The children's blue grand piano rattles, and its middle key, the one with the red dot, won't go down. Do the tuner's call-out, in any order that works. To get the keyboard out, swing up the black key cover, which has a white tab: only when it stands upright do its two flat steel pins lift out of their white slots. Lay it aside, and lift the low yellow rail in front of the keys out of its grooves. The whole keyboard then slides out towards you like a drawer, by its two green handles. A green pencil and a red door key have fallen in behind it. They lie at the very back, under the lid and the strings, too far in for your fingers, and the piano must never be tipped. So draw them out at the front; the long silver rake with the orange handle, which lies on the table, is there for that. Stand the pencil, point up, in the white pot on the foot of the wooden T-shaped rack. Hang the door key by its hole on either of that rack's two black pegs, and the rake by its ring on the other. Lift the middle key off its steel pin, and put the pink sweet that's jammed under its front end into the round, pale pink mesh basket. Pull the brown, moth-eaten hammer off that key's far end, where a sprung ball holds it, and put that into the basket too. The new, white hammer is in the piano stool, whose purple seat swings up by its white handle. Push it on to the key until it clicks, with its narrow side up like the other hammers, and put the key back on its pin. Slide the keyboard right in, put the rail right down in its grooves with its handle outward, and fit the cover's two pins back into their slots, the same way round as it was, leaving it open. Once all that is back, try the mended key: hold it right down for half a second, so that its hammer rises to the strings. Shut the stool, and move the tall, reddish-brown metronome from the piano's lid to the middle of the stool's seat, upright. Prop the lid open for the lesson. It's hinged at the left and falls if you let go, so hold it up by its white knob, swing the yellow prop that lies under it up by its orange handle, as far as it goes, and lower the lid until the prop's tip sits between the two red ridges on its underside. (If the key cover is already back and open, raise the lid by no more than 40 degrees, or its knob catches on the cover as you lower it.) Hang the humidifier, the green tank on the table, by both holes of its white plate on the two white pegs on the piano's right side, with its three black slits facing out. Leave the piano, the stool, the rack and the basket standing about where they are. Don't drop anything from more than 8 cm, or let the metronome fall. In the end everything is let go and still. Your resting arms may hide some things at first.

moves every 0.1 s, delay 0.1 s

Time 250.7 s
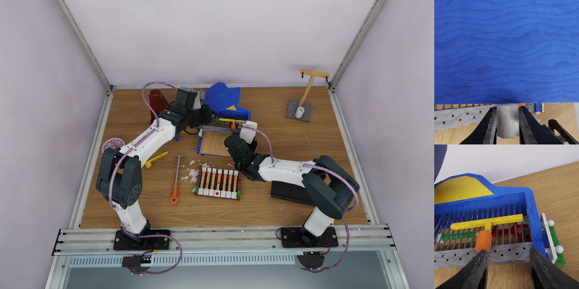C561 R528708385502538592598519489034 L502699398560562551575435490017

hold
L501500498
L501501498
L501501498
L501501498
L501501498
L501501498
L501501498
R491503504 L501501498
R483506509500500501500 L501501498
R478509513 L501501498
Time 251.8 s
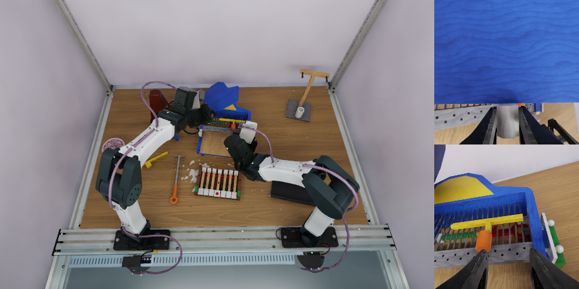C561 R528708385502538592598519490034 L502699398560562551575435490017

R476511517500501502500 L501501498
R482510516 L501501498
R488507516 L501501498
R492505515 L501501499
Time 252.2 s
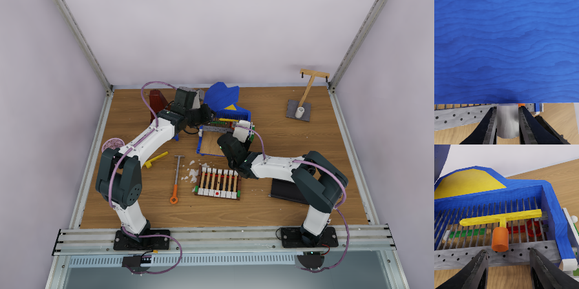C561 R523711388501540592598519490034 L502699398560562551575435490017

R494504516
R496504514
R497504515
R497503516
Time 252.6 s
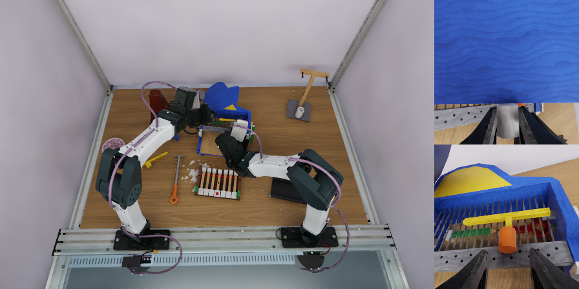C561 R521712389501540592598519491034 L501699398560562551575435490017

R498504518
R499505518
R499504515
R498502512
